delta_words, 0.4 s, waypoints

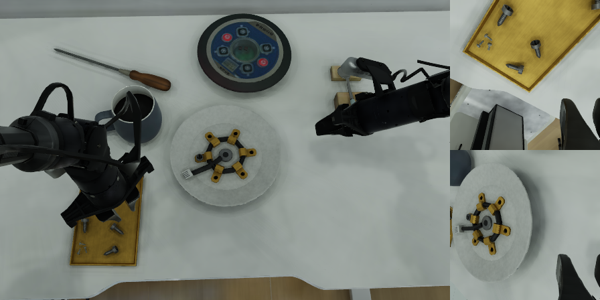R 198 775 392, -64 76 12, 75 59 31, 26. L -151 746 231, 10 99 -6, 79 -4 61, 21. Camera 863, 2 91 41, 100 -2 0

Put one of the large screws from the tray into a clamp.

R right 0 open 1 L left 36 down 65 near 5 tipnear 5 ccw 13 tipright 1 open 1
